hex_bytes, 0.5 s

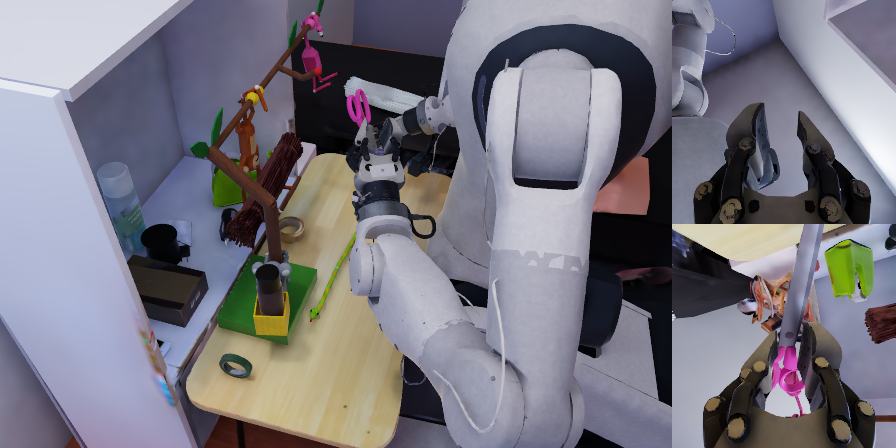R 72 823 1162, -78 55 30, -49 -25 -84, 20. L 59 551 813, -5 -43 90, -99 -12 -12, 28. Camera 957, 0 69 73, 100 0 0

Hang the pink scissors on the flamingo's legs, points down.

6317527F771349D511FFF800800800800800800C4C
